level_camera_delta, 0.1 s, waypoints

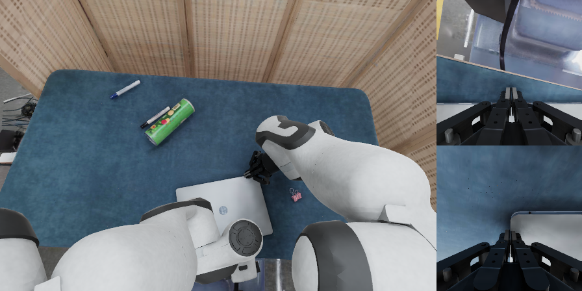R 148 829 247, -51 86 -11, 20 -1 -98, 1. L 78 835 5, 0 100 -5, -98 0 -20, 1. Camera 857, 4 92 40, 100 -4 0

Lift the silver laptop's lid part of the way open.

R505499485502500498499 L494487523500500500499
